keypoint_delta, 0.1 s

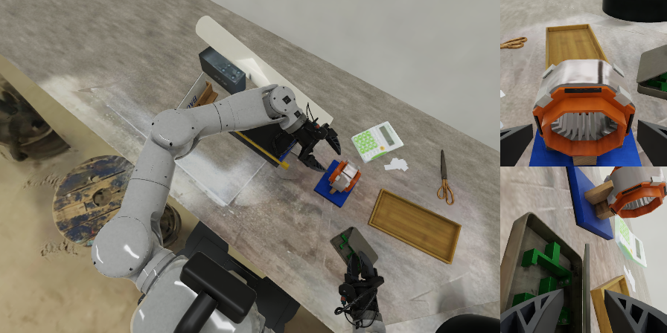R 338 897 23, 11 36 93, 42 -86 29, 31. L 260 822 319, 71 47 -53, -60 1 -80, 84. Camera 954, 0 94 34, 100 0 0

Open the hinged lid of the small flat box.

R501501503502497502498504499 L500500500
